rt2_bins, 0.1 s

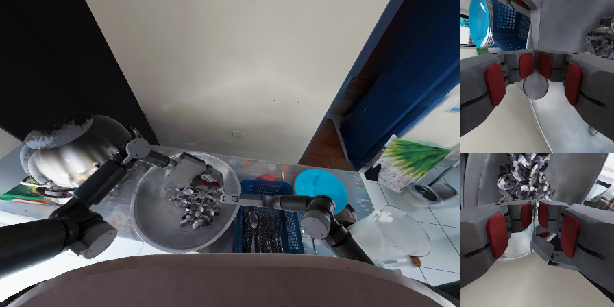R 380 32 188, 31 73 -62, -19 68 71, 19. L 457 46 188, 6 -70 -71, -20 69 -70, 9. Base. Head 0 50. Camera 78 0 892, 63 0 -77, 0 -100 0

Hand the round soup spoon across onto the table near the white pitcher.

0 128 128 127 128 128 128 224 128 128 128 128 128 128 234 128 128 128 128 128
